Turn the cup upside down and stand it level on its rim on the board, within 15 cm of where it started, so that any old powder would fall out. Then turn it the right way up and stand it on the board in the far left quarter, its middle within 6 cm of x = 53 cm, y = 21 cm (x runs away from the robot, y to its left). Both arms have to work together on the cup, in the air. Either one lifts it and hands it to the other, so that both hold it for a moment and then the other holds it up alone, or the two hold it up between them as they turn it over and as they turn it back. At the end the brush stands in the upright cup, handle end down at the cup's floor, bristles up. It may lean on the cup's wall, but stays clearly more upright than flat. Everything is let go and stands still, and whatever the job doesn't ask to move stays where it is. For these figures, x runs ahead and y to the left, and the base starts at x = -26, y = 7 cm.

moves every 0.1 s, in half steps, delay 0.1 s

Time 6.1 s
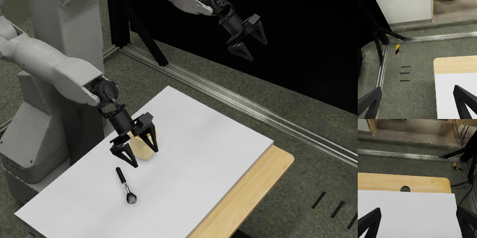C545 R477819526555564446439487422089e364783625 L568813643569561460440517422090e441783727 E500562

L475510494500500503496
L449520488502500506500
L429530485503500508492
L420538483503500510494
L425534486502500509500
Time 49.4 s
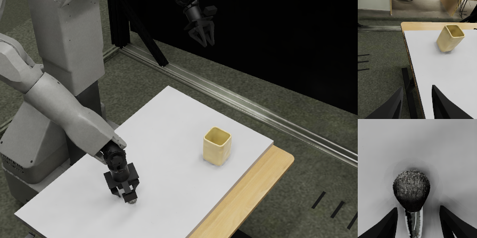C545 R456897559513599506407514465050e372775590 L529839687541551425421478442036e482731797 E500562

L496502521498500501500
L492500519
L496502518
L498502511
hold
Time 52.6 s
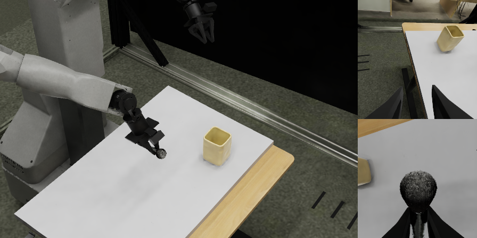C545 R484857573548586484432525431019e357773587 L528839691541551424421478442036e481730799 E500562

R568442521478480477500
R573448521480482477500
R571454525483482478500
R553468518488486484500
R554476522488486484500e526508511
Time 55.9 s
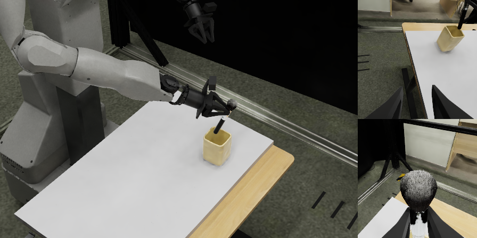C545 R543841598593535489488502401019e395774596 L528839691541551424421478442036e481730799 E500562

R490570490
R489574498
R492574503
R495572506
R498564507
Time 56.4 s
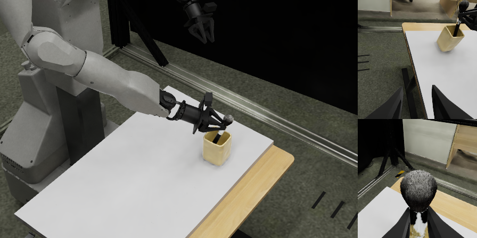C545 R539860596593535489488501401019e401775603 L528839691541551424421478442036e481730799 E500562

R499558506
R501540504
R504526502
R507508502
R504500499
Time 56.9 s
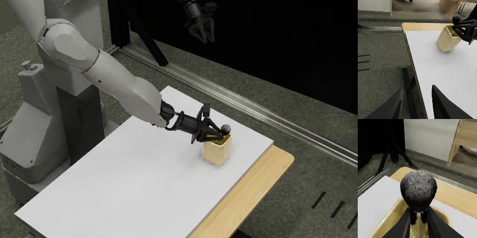C545 R539869597593534489488501401019e410774611 L528839691541551424421478442036e481730799 E500562

R499502498500502500536
R497504500500502500536
R497504500500500500524
R497502500500500500505
hold
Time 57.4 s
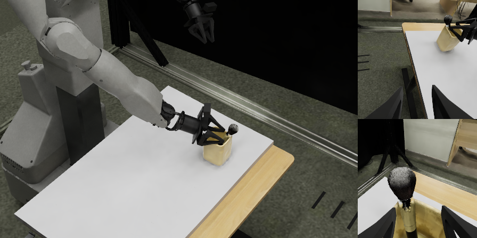C545 R539869597593534489488501401054e410773611 L528839691541551424421478442036e481730799 E500562

hold
hold
R478490501
R459480506
R441474501
R426496495
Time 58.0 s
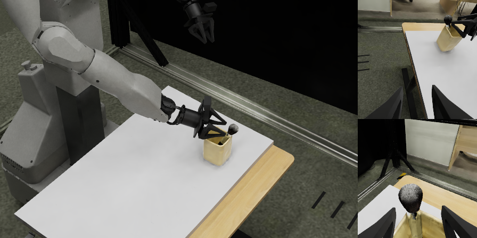C545 R537861599594532489488502401054e402775607 L528839691541551424421478442036e481730799 E500562

R434498499e418514481
R456492501e441510491
R469488508
R475492514
R481492504
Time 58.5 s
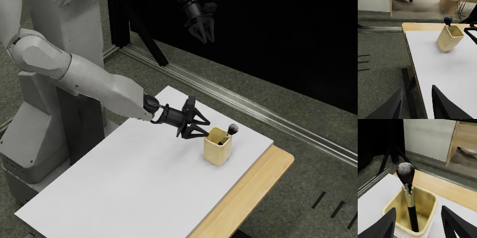C545 R526860599594534489488502401054e387778601 L528839691541551424421478442036e481730799 E500562

R483494500
R480498497
R477500500
R480498503
R484498502
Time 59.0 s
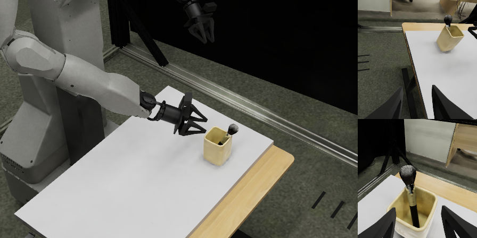C545 R523858599594533489488501401054e383778600 L528839691541551424421478442036e481730799 E500562

R490500500
R494502499
hold
hold
hold
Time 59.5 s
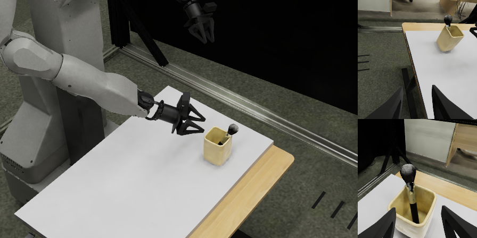C545 R522858599594534489488501401054e381778599 L528839691541551424421478442036e481730799 E500562

hold
hold
hold
hold
hold
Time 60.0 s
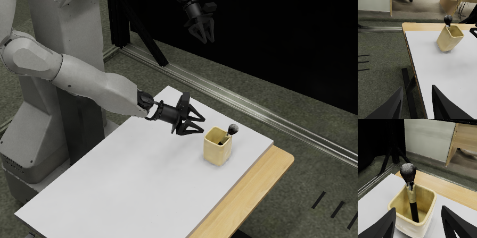C545 R522858599594534489488501401054e381778599 L528839691541551424421478442036e481730799 E500562

hold
hold
hold
hold
hold
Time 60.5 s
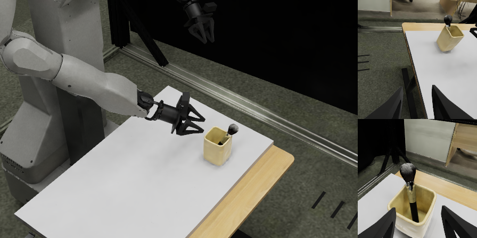C545 R522858599594534489488501401054e381778599 L528839691541551424421478442036e481730799 E500562

done
